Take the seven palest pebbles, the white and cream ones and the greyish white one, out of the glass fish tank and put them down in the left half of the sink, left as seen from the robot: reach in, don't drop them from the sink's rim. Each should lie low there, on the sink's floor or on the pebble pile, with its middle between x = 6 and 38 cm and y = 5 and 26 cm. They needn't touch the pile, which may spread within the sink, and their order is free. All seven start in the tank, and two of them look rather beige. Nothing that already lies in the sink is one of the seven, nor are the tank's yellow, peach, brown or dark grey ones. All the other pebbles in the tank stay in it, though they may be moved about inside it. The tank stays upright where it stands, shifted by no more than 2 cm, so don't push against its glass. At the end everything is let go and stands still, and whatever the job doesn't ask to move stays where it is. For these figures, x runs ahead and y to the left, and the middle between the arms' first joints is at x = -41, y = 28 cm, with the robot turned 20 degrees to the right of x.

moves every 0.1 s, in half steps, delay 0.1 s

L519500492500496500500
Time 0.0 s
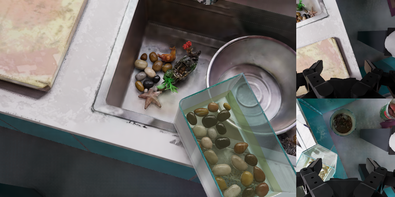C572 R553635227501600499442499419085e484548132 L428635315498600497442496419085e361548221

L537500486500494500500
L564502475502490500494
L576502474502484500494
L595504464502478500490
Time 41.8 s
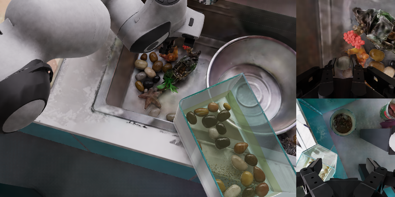C572 R553635227501600499442499419085e484548132 L520747374508599513472515405030e443619302

L491528495500500500509
L491528495500500500509
L491526493
L502504502
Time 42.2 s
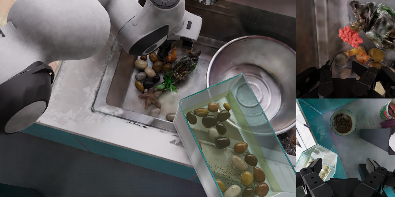C572 R553635227501600499442499419085e484548132 L518752373508599513473515405038e443621303

L504492504
hold
L496510496
L498508498
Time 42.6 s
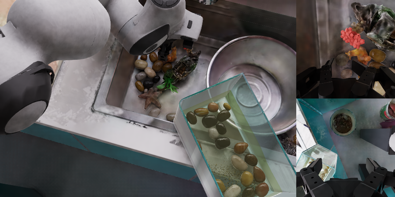C572 R553635227501600499442499419085e484548132 L518751373508599513473515405038e443621303

hold
L502494502
hold
hold
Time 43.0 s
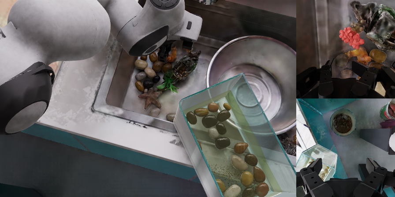C572 R553635227501600499442499419085e484548132 L519751373508599513473515405038e443621303

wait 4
L500484498
L500466498
L495440494
L491424491
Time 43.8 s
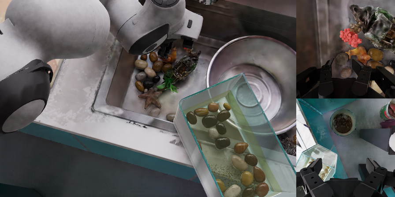C572 R553635227501600499442499419085e484548132 L519745373508599513472515405038e442614302

L480410478497492492500
L475400470497488486500
L457394454492484481513
L448394443490480477513
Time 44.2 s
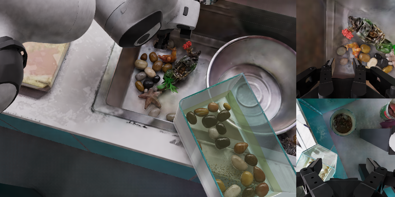C572 R553635227501600499442499419085e484548132 L515727369513598512480514403040e438596300

L451394435487478475510
L459396432486476477500
L477392430484476482500
L487388431482474486500
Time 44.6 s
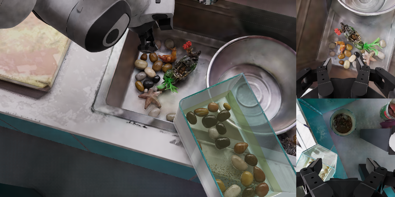C572 R553635227501600499442499419085e484548132 L505702354529596506502505400051e423569294

L495388430481472492500
L499388434480472496500
L507390433480472504500
L513394428481474510500
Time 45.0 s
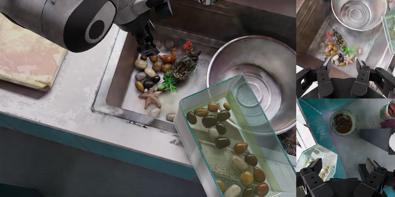C572 R553635227501600499442499419085e484548132 L505681342532595499521492403051e413555283

L522404419483476516500
L528412417484476518500
L539428410486476520500
L551438404488478521500
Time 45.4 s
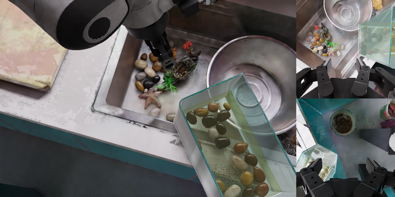C572 R553635227501600499442499419085e484548132 L511661324522597492541483410051e409548270

L560458397492484519500
L566468397495488515500
L570486398499494506500
L570494396
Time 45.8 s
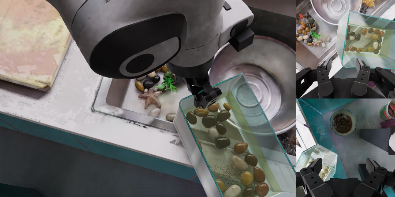C572 R553635227501600499442499419085e484548132 L523652301512599488552483416051e412548265

L570514396
L568528401
L562558415
L553574428
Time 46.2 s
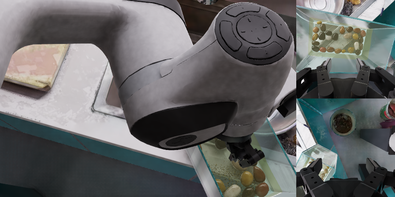C572 R553635227501600499442499419085e484548132 L537656278512599488552484416051e420552264

L539582452
L532578463
L522564480
L517556486
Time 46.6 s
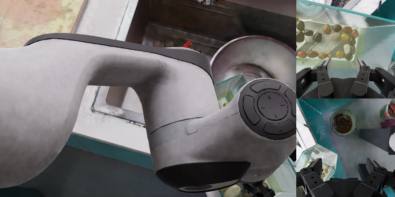C572 R553635227501600499442499419085e484548132 L545674267511599488552484416051e431559265

L510540497
L506532501
L504512504
L504502500
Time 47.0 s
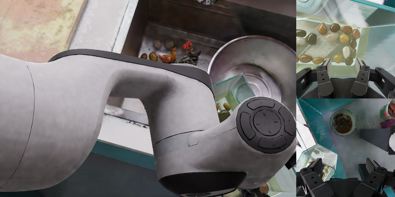C572 R553635227501600499442499419085e484548132 L546682266511599488552484416051e435563265

L504496500
hold
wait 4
L502516498
L506532495498498498500
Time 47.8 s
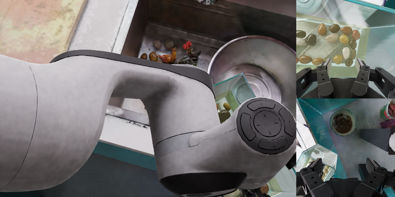C572 R553635227501600499442499419085e484548132 L546683266512599488552484416051e436564266

L509550493
L510554495
L508552497
L508550499
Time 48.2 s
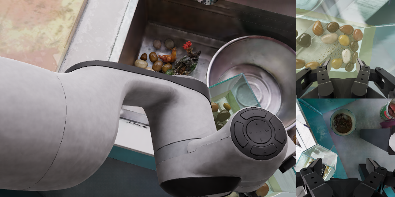C572 R553635227501600499442499419085e484548132 L547692265512598487553483417051e440568266

L506542501
L504532504
L502520504
L502516502
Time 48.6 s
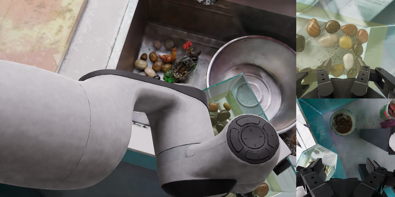C572 R553635227501600499442499419085e484548132 L548700265512598487553483417051e444573267

L500514504504500502500
L497510510511500505500
L497504508509500505460
L498500502504500504460
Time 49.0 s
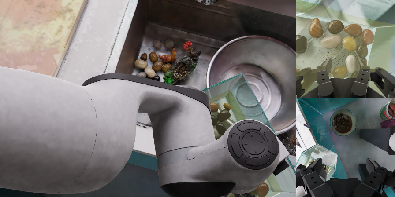C572 R553635227501600499442499419085e484548132 L547703266510599492553488416048e445574266

L498500504500500502460
L498502504500500500461
L500500500500500500470
L500502498500500500479
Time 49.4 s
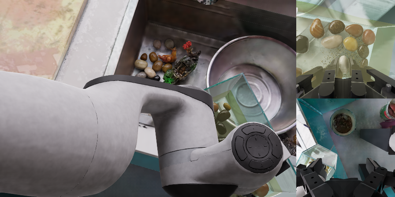C572 R553635227501600499442499419085e484548132 L547703266510599493553489416019e445573265

L500502500500500500481
L500502500500500500482
L500502500500500500482
L500486500
L498472500
L496444502
L492430503
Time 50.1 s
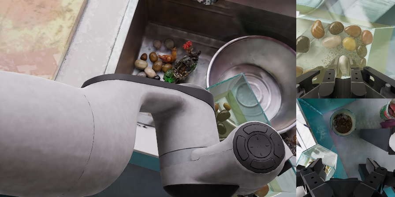C572 R553635227501600499442499419085e484548132 L547697266510599493553489416019e442570264

L489410513
L486400521
L478386540
L473382549
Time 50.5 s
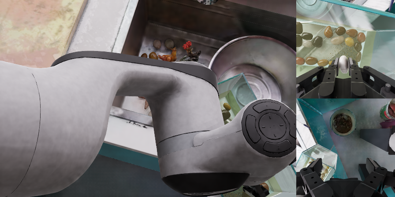C572 R553635227501600499442499419085e484548132 L546680270510599493554489416019e435563264

L464390566
L461398574
L445424590497512494490
L434442599499522490490
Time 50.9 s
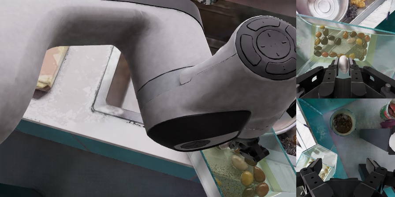C572 R553635227501600499442499419085e484548132 L538657286510599493552488415019e422553264

L418476605499528486490
L420494603500530484490
L421516598500532484490
L423524598502534484490
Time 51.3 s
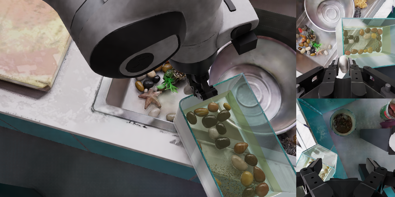C572 R553635227501600499442499419085e484548132 L519653311519598490528484405019e411548267

L435538597502536484490
L444548598506538483490
L460568599509540487490
L472578597511540489490
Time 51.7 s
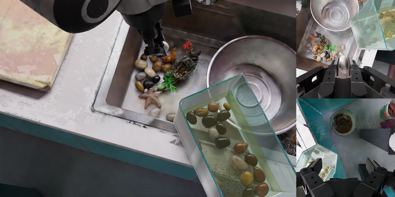C572 R553635227501600499442499419085e484548132 L507661330525596488502487401019e409549272

L487586594511540493490
L493588591514538495490
L502592584516538500490
L508598582518540502490
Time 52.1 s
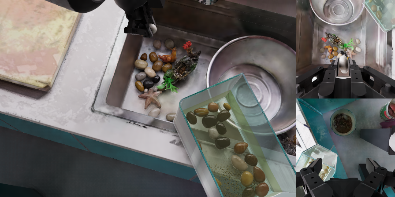C572 R553635227501600499442499419085e484548132 L503681350526596489472497404019e416559287

L516604577517538506490
L518608577517536508490
L530612561517534512490
L543614546515532513490
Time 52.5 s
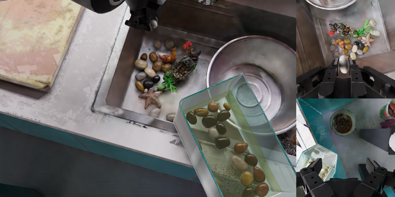C572 R553635227501600499442499419085e484548132 L506707367517598496443507418019e427579300

L551616523513530513490
L548616517513526511490
L533604513509520509490
L525592512507516507490
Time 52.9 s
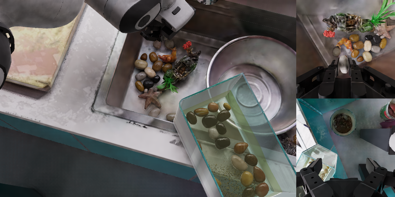C572 R553635227501600499442499419085e484548132 L515732369509600502427508432019e437601304

L513574511504508504490
L511564509
L507544505
L505532506
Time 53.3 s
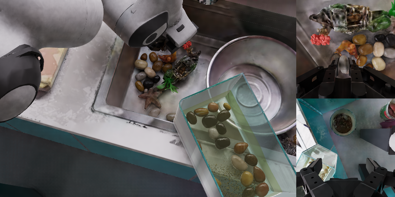C572 R553635227501600499442499419085e484548132 L516746370507600503425508434019e441615305

L504512504
L504506502
L500508500500500502514
L500508500500500502509
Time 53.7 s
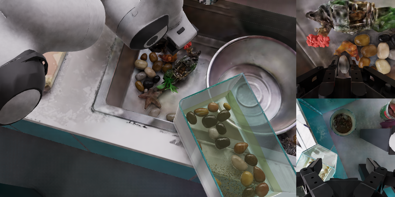C572 R553635227501600499442499419085e484548132 L517749371507600504425508435019e441619305

L500508500500500500509
L498506498
L498504498
hold
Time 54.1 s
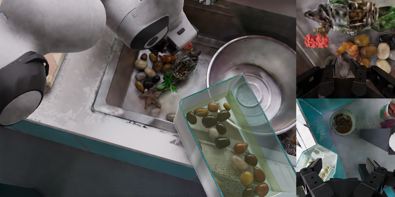C572 R553635227501600499442499419085e484548132 L517749370507600504425508435027e441620305

hold
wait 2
L498484500
L498468498
L496440496
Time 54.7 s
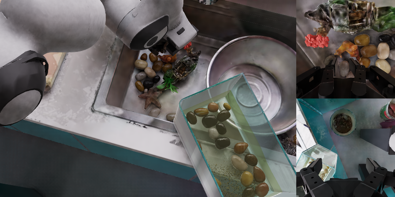C572 R553635227501600499442499419085e484548132 L517748370507600504425508434027e441617304

L493424493500502502500
L484404483500514504500
L479394476502524504500
L468386463503528506483
